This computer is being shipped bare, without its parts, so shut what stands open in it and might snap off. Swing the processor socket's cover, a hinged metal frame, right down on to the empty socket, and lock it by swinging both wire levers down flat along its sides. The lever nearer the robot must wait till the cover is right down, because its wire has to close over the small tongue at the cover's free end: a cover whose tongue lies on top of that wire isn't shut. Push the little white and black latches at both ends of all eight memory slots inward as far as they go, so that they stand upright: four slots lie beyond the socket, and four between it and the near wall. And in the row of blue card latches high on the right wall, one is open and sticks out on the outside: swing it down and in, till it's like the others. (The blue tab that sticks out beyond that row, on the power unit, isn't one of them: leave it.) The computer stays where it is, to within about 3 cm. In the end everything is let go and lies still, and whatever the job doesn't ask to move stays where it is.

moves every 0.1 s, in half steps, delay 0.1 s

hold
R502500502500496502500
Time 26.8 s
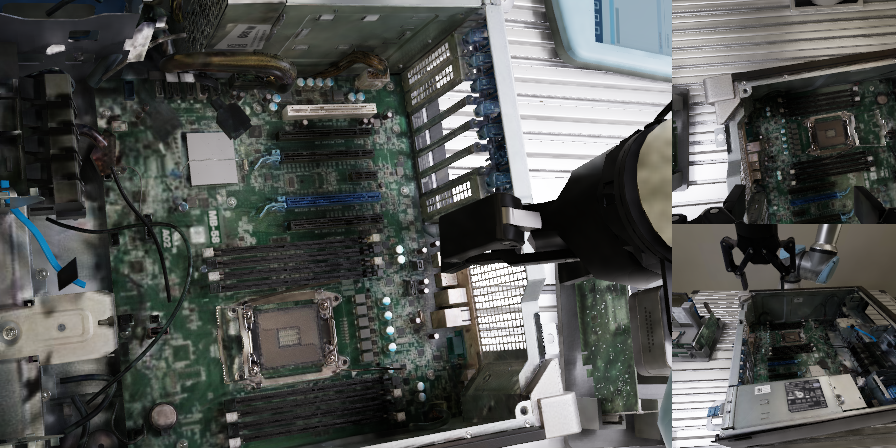C568 R574630268497600491400498502086

R504500506500490504500
R506500510500482508500
R506500514500478510500
R508500516500472512500
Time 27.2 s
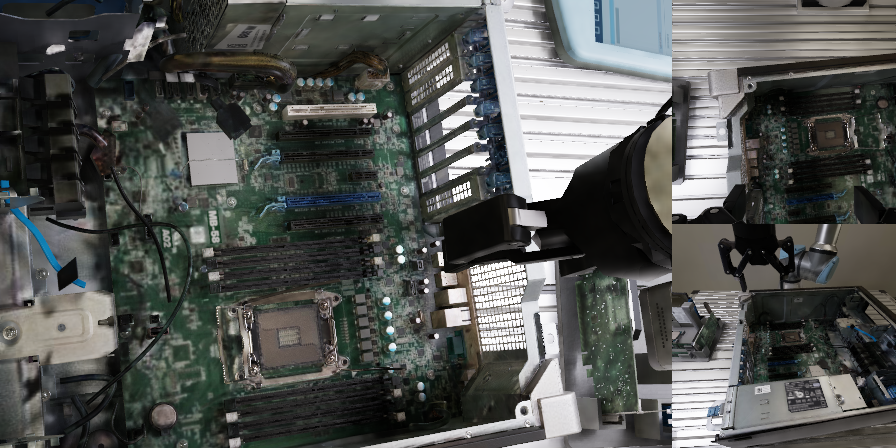C568 R574630269495599491400494495086

R510502518500468512500
R514502520500464514500
R514502524502462516500
R516502526502458520500
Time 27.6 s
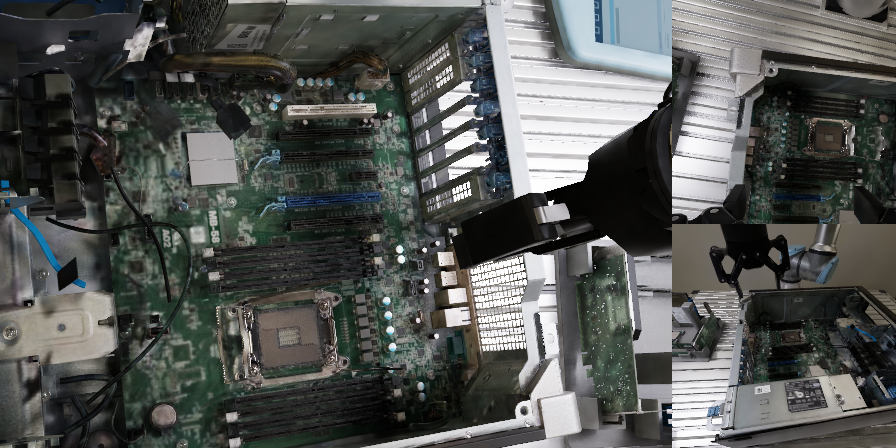C568 R576631272489599489404486475086

R518504528504456520500
R520504528506452522500
R522504528510452522500
R522504530512450524500
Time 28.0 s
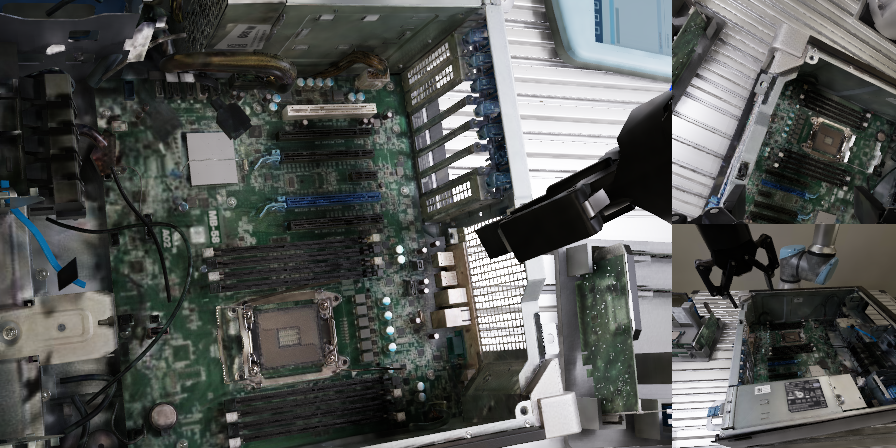C568 R579631277479597487418476449086

R524506530512452524500
R526506532514452524500
R526506530516452524500
R528508530518452524500
